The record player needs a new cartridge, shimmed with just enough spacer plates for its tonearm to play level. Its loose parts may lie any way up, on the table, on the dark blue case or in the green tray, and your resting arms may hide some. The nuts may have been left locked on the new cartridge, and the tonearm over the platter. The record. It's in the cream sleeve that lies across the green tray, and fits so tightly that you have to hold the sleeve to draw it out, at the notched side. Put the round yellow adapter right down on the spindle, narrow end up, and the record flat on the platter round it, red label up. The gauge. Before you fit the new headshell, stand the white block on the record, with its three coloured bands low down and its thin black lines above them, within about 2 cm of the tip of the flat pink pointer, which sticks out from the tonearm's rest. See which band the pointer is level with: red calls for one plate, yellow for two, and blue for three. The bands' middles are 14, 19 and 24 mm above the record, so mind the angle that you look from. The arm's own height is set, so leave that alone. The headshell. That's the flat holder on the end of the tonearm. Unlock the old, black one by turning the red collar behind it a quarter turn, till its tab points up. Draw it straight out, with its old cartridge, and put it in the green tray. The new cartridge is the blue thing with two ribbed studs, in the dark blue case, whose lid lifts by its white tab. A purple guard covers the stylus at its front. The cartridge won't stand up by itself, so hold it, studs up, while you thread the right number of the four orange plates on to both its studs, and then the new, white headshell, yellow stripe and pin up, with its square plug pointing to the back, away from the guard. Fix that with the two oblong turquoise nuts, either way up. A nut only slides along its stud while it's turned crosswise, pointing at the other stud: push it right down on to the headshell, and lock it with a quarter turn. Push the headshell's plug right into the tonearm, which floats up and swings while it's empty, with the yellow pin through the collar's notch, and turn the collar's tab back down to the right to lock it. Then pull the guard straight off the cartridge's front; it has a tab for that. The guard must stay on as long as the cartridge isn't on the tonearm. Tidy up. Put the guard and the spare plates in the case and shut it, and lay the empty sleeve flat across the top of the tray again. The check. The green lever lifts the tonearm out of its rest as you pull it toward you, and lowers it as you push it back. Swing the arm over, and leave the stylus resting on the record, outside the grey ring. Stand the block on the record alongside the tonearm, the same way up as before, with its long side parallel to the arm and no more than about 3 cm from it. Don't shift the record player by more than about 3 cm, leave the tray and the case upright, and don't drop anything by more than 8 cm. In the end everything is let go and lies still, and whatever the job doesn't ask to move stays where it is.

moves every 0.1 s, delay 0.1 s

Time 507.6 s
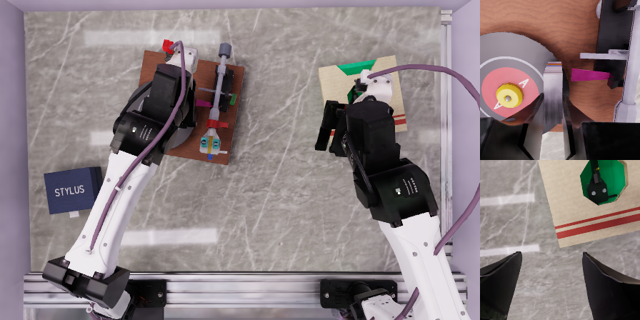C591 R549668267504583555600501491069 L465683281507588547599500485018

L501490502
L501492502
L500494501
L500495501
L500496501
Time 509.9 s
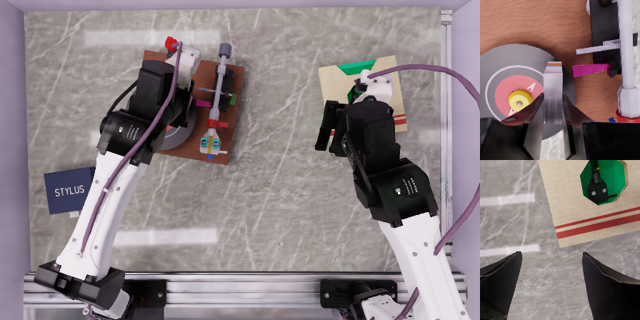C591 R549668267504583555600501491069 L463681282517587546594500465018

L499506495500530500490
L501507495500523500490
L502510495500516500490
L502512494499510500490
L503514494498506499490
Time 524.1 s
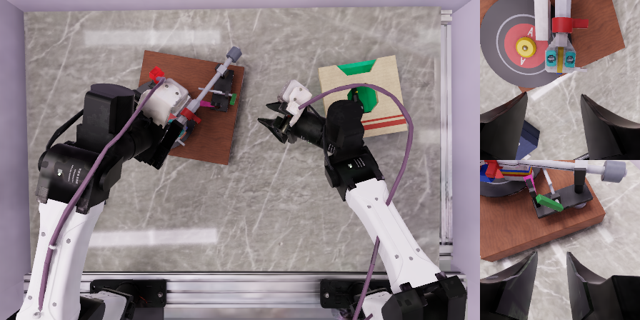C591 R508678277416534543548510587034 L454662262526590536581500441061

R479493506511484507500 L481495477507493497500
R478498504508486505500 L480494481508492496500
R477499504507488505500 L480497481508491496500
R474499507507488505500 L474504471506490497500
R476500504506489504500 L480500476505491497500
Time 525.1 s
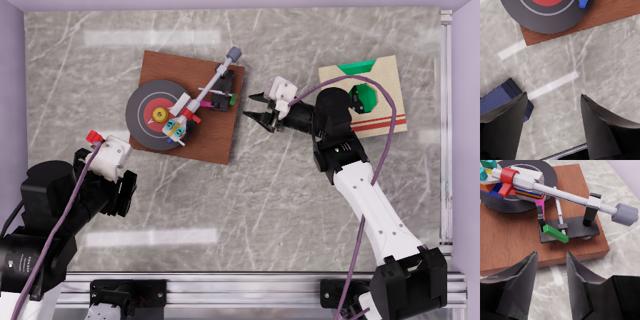C591 R499677281408523532533502594034 L432663238520585549592502460061

R493499500502495502500 L482503477506493496500
R495501499501496501500 L476509469505492496500
R497502498 L481507475504494497500
L483504477505495497500
L485505478504496497500
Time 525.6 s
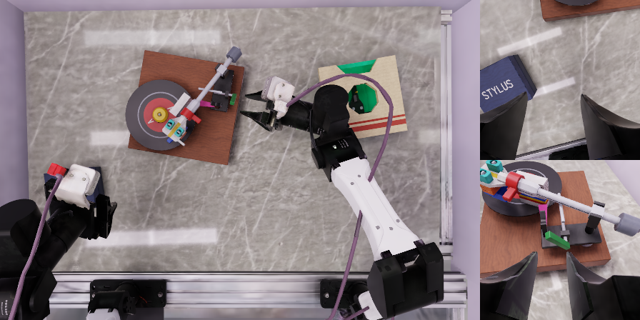C591 R498676281406521528529501596034 L424663230516582556595502470061

L483511474503496497500
L483509475503496498500
L492508481502499498500
L496508484
L498511486499501497500
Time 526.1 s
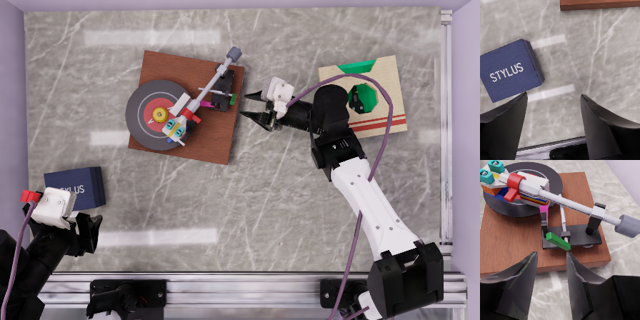C591 R497676281406521528528501596034 L416663222512578562597502478061

L498512485499501497500
L499511486
L501509487500501498500
L501509488
L501510488499500497500
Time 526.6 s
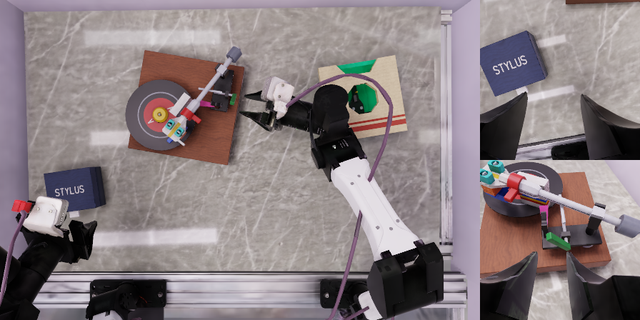C591 R497676281406521528528501596034 L413664219511577562598502480061

L500510488499500497500
L502510490499501497500
L505510493499502497500
L507509494499502497500
L508509495499502497500
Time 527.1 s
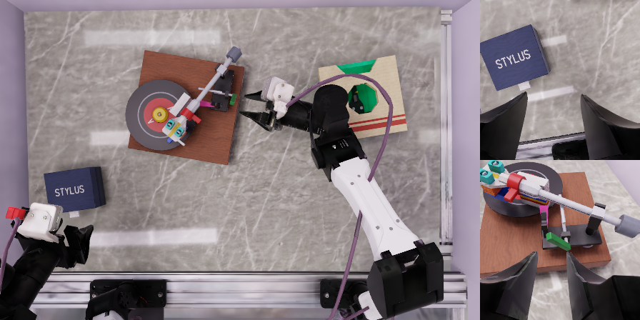C591 R497676281406521528529501596034 L411664217511577563598502481061

L507509495499502498500
L507509496499502498500
L505507497
L503503499
hold
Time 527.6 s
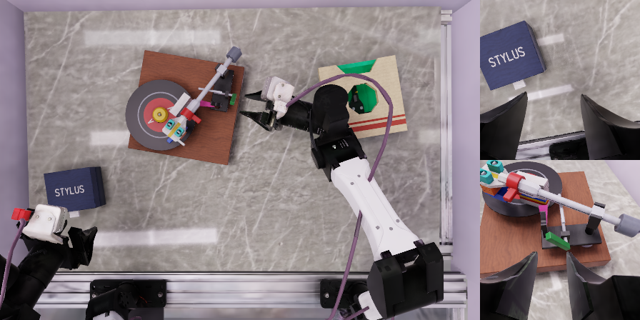C591 R497676281406521528529501596034 L412667216512578562598500480061

hold
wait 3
R496501502
R491502503
R486503505
R483507504
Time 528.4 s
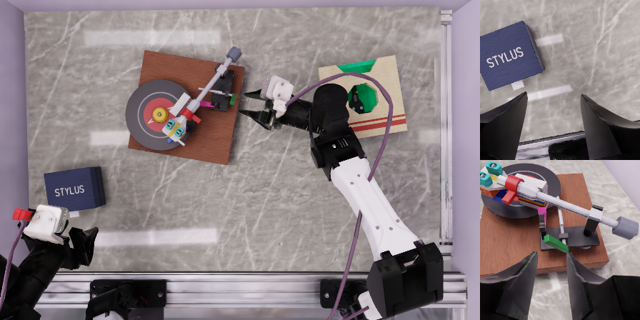C591 R497675282406521528529500596034 L412667216513577562598500480061

R482510504
R484511504
R486509505
R488507505
R493505505
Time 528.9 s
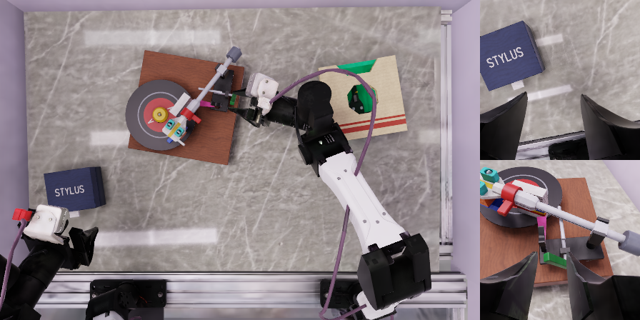C591 R490677283406521528528499596034 L412667216513577562598500480061

R497504505
R499504505
R500505505
R501505507
R502504508
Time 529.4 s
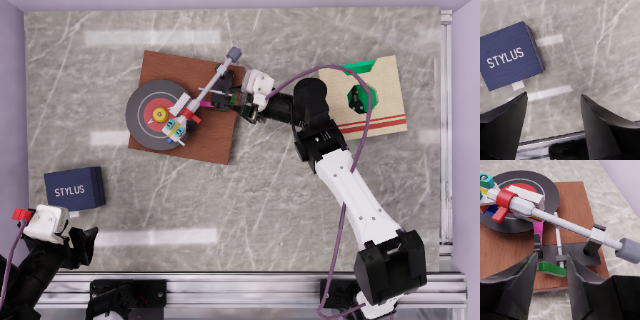C591 R488677285406521528528498596034 L412667216513577562598500480061

R503503510
R503502510
R504500512
R505500514
R507499516
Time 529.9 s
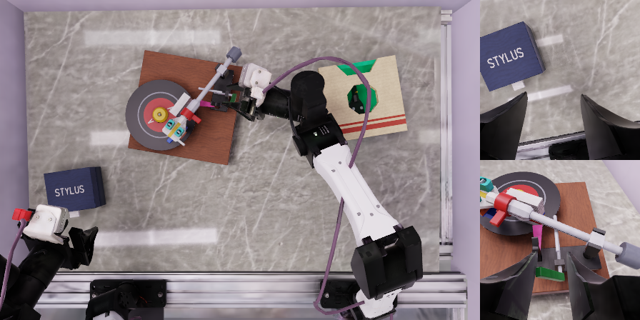C591 R487676286406522525526502597034 L412667216513577562598500480061

R508499518501503500500
R510500519502503500500
R511502521502504500500
R512503522502504500500
R513505522502504500500
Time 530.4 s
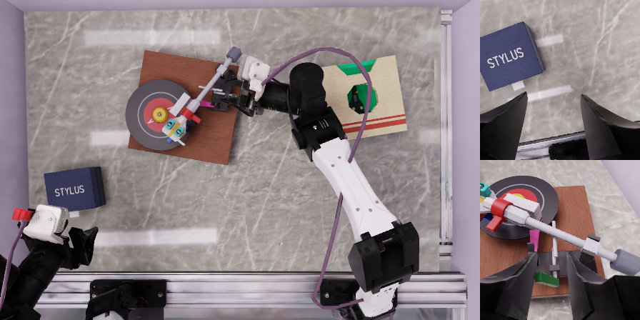C591 R486675288405521524525502597034 L412667216513577562598500480061

R513507519501504499500
R513509518501504499500
R513511518500504499500
R513511517501504499500
R512511514500504499500
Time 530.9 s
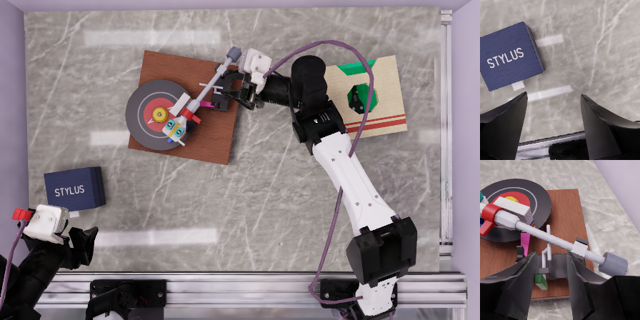C591 R487674292405520524525501597034 L412667216513577562598500480061

R512511511500504498500
R511510510500503498500
R511510510500503498500
R511510510500503499500
R511509509500503499500
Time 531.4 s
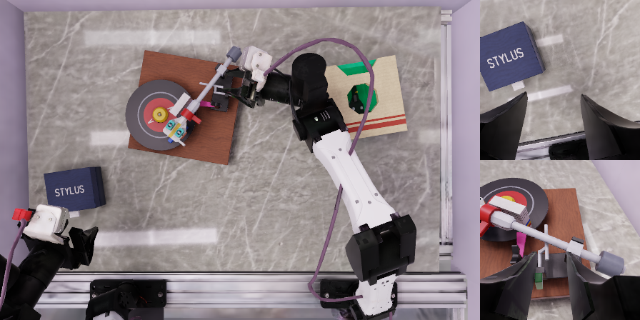C591 R487675293405520525526501597034 L412667216513577562598500480061

R509508507500503499500
R505505504
R503504502
R503503502
R503503502
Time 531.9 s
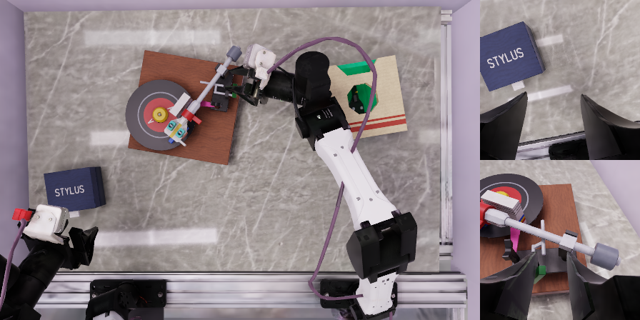C591 R489676295406521526527501596034 L412667216513577562598500480061

R503503502
R502503502
R502503501
R501502500
R501502499
R500502499
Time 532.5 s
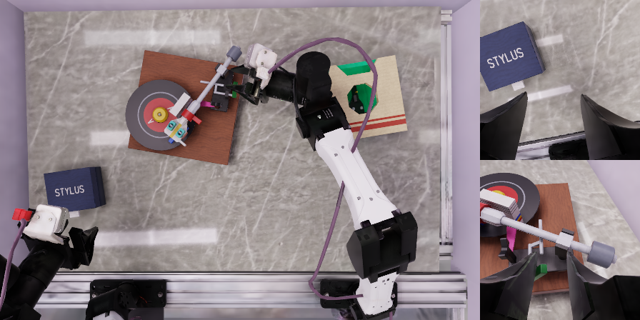C591 R490677296406520528528500596034 L412667216513577562598500480061

R499502498
R499501498
R499501498
R499501498
R499501498
R499501498
R499501498
R502497495
R505494493
R509491491499499500500
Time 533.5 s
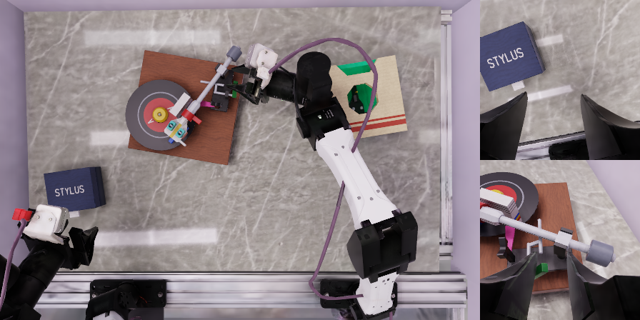C591 R490677296406521528529500596035 L412667216513577562598500480061

R512485490
R515480491
R517476491
R517467493504499501500
R515459493505499501500
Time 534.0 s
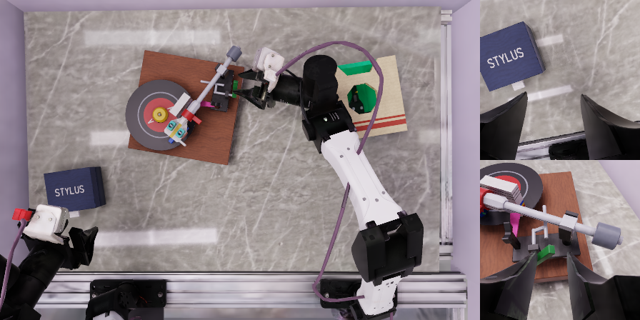C591 R496680294407524528530504595035 L412667216513577562598500480061

R515451482505500500500
R512444466505500500500
R505444464506499501500
R504447461507500500500
R505457460506502499500
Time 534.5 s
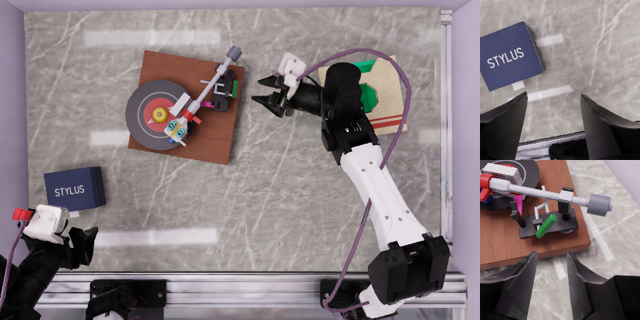C591 R505675289410528533536506593035 L412667216513577562598500480061

R510472453503504497500
R505474463504502499500
R504471465505502499525
R505471464505503499525
R508475455503504498519
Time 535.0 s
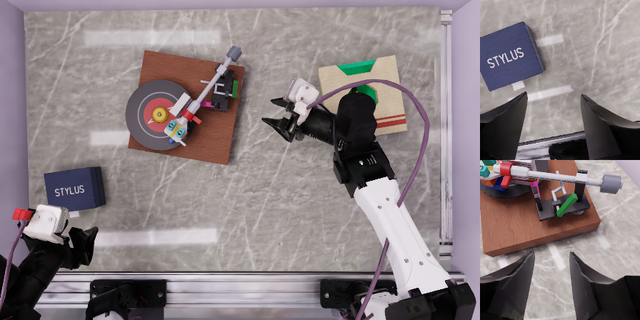C591 R511673276415534540544506589049 L412667216513577562598500480061

R503472464504502499500
R503470465505503499500
R505474464504504499500
R509483453500505498500
R502480462
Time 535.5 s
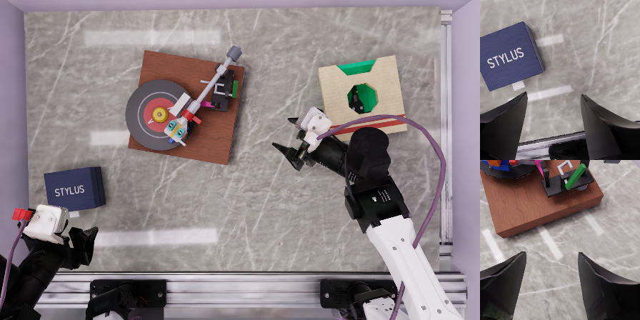C591 R520672262423542549555504583059 L412667216513577562598500480061

R501477463501502500500
R502480462501503499500
R507488452498505498500
R503486461499503499500
R503484462500503500500
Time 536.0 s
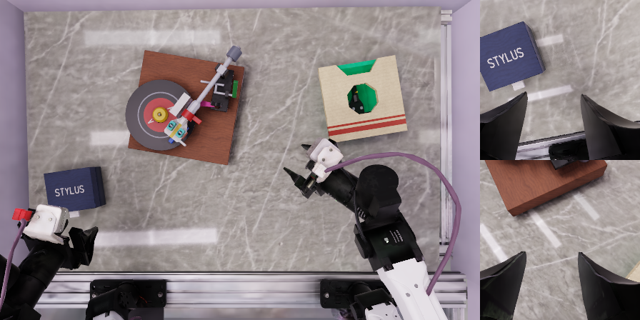C591 R525670250430546554562503579059 L412667216513577562598500480061

R505486462499504499500
R508493453497505498500
R504490462498503499500
R505488463498504500500
R506492464497504499500
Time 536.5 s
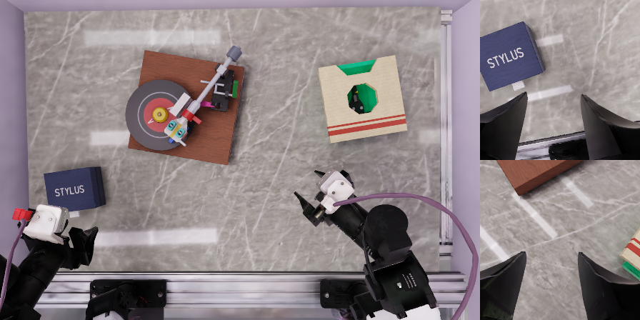C591 R531668237437551559569500573059 L412667216513577562598500480061

R507496461496504499500
R505494462497503499500
R501493473
R499495477498501501500
R498497480498501501500
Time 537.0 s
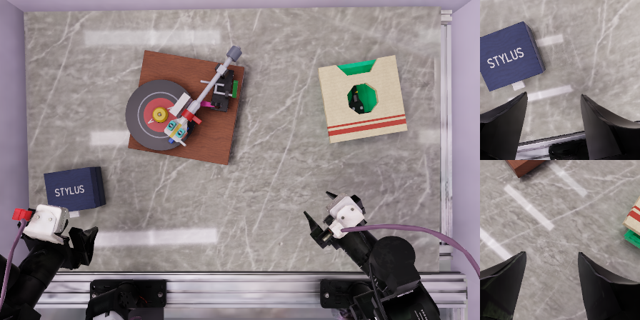C591 R536668227445555562574499567059 L412667216513577562598500480061

R497496480
R495493482499499502500
R495492484500499503500
R494492485500499503500
R494492486500499503500
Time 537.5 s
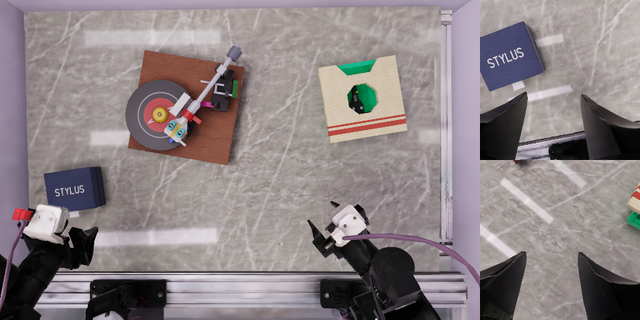C591 R539669222449559562577499564059 L412667216513577562598500480061

R494491486501499503500
R492492488501498504500
R491492491501497504500
R490492493501497504500
R489492495501496504500
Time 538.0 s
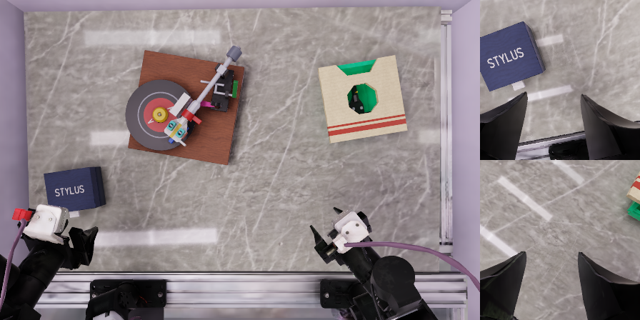C591 R540669219451560563578498562059 L412667216513577562598500480061

R489491495502496505500
R488490496502496505500
R490490496502496504500
R492491498502497504500
R494493500502498503500
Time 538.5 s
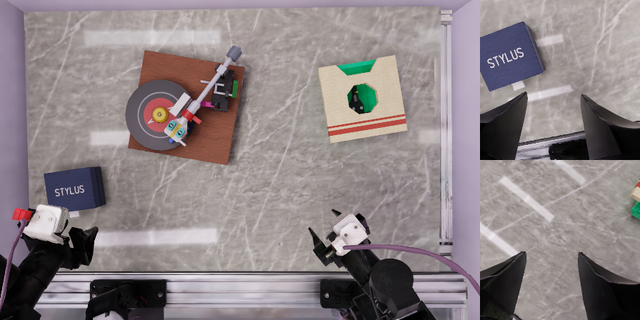C591 R539669218450560562578499563059 L412667216513577562598500480061

R496494501502499502500
R497494502
R498495502
R499496502
R499496502
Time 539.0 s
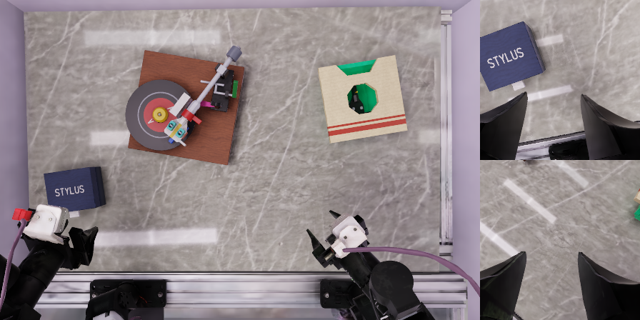C591 R538668217448559562577500564059 L412667216513577562598500480061

R500497502
R500498501
R500498501
R501498501
R501498501
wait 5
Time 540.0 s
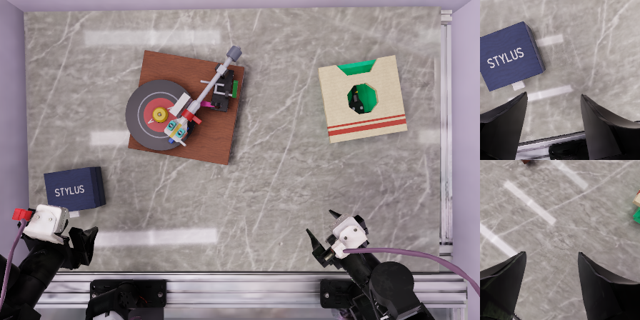C591 R538667218447558563577500564059 L412667216513577562598500480061

hold
hold
hold
hold
hold
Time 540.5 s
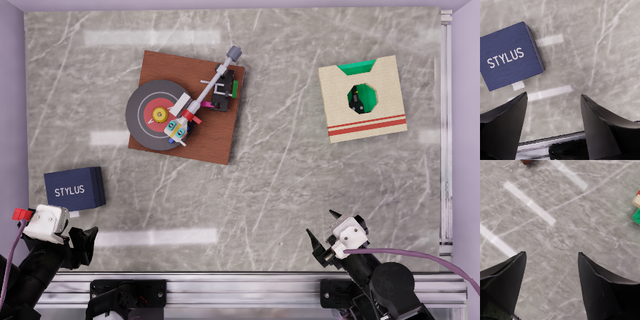C591 R538667218447557563577500564059 L412667216513577562598500480061

hold
hold
hold
hold
hold
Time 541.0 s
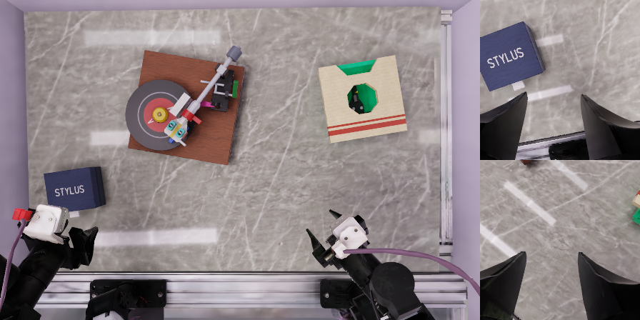C591 R538667218447557563577500564059 L412667216513577562598500480061

hold
hold
hold
hold
hold
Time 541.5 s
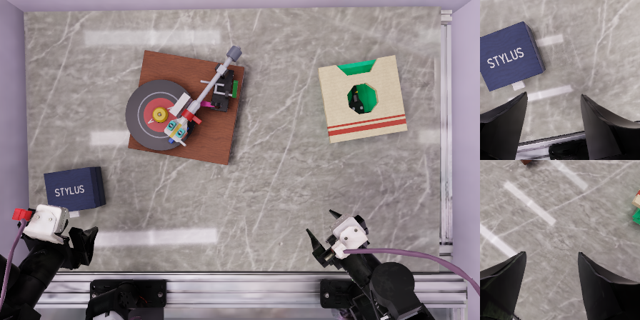C591 R538667218447557563577500564059 L412667216513577562598500480061

done
